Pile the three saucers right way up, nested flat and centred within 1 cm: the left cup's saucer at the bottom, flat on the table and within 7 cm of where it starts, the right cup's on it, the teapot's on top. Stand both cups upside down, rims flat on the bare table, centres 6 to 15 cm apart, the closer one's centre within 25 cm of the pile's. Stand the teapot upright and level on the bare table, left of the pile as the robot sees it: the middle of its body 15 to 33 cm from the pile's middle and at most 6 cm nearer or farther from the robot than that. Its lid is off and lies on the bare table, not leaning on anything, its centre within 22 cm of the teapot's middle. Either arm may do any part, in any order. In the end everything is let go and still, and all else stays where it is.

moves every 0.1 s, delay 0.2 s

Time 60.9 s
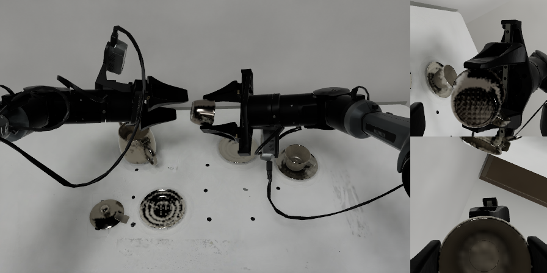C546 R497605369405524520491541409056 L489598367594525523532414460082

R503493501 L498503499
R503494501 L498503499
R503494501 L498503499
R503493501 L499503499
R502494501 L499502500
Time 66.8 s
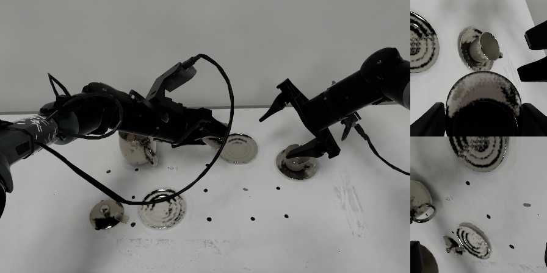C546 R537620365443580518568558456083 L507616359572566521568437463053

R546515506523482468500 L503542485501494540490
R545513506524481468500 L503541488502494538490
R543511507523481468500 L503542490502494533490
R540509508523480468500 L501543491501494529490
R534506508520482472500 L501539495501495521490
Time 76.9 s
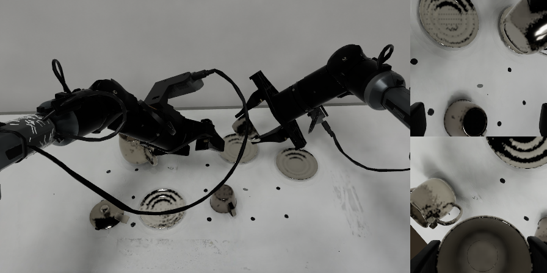C546 R517617371426566513546564438056 L498614360569568525572440465081

R468474496475517533490 L482468512500505465500
R469474498477517532490 L486474508500505470500
R472473498481515528490 L491480506501505478500
R475472498484512524490 L493485503501504484500
R482475499489509518490 L496492501501503490500
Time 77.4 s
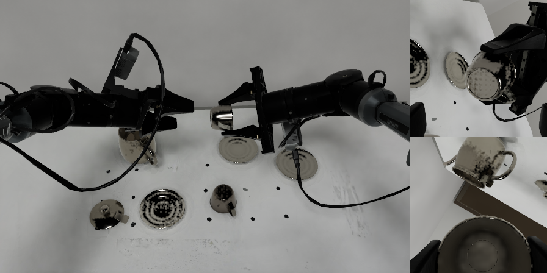C546 R504610370408536517503549413056 L490601367592531524539416463081

R488479499493506514490 L498497499500502494500
R494485499497503508490 L499500498500502497500
R497488499499502505490 L499500498
R499490498500501503490 L499501498
R499491498 L499501498
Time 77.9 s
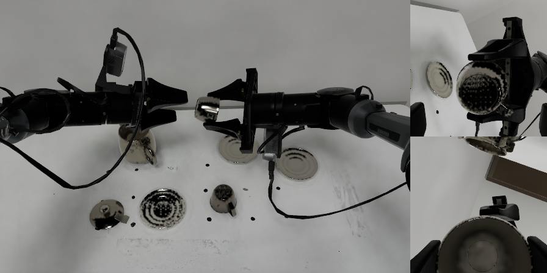C546 R499605370406524522488539409056 L489598367594525524532413462081

R498491498 L499501498
R498491498
R498492498
R499495498
R499498498
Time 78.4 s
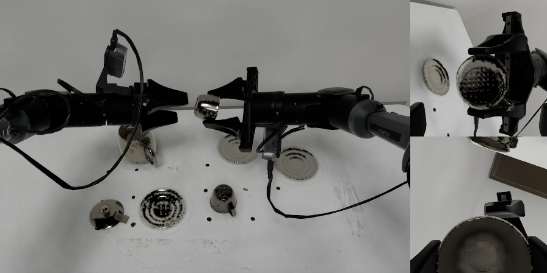C546 R499604370405523523487538409056 L489598366595523522530413461081

hold
hold
hold
hold
L503501501500500500494
L507501501500500500494
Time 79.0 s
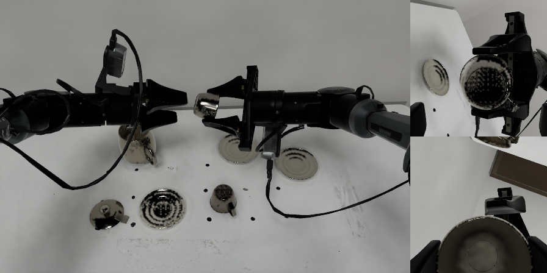C546 R498603370405522523487539409056 L489598367595523522530413461081

L513502503
L520503504
L528504506
L531505507
L528505507
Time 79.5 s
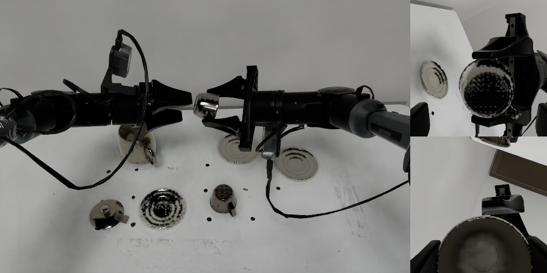C546 R498603370405522523487538409056 L494599368595523521530413460076

L523504506
L516503505
L511502504
L507501503499498500460
L504501502499498500460
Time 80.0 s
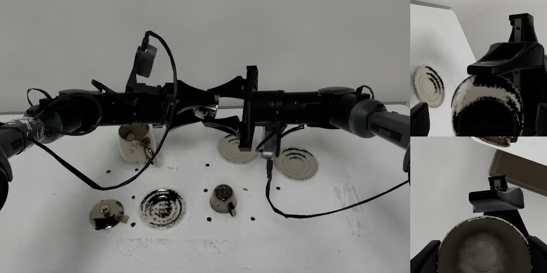C546 R498603370405522523487538409056 L502601369595523521530413460076

L503501502499499500460
L502502502499499501460
L502502502499499501460
L502502502499498501460
L501502502
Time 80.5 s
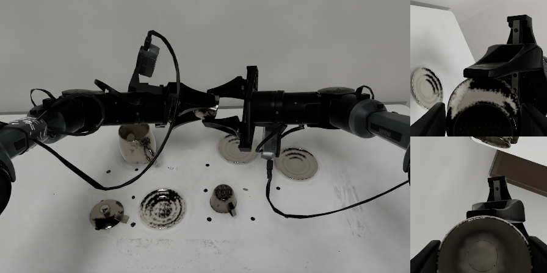C546 R498603370405522523487538409056 L503600369595522521529413460052

L501502502
L502502501
L502501500
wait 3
R498499499
hold
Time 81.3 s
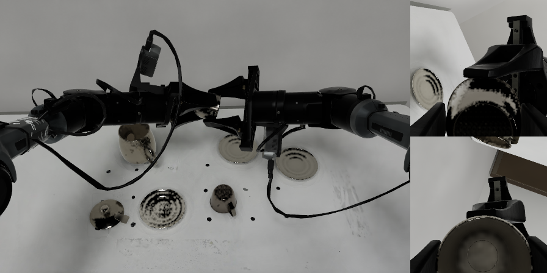C546 R499603370405522523486538409056 L503600370595523522530413460052

R498500499
hold
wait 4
R499499499500499500540
R499500499500499500540
R499500500500500500538
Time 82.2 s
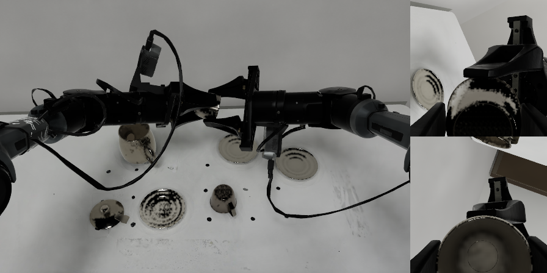C546 R499603370405522523486538409061 L503601370595523523531413461052

R506502504500502499519 L499496497501503499490
R509502507 L499495497502503499490
R508502506 L499495498502503499490
R508503506 L499496499
R506503505 L498497501
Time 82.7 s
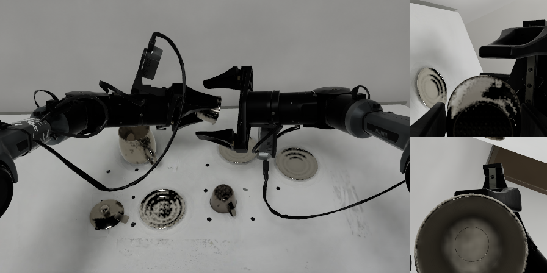C546 R496602368405521521489539408099 L504602370594524523531412463052

R506502502 L498498501
R507501499
R513500496
R518500494501498498500
R525504492504495494500 L502503497500500502490
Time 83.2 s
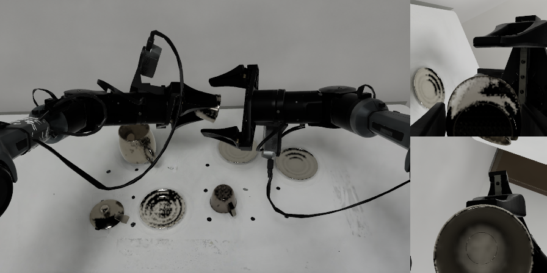C546 R500602369405522524486539409099 L503601370595524522531413462052

R530507490507493490500 L505506494500500505490
R533514489512490483500 L510513487500500512490
R534520490515487478500 L515519481501500518490
R533526491518484473500 L522526472501500527490
R533528493521482471500 L527532466501501532490
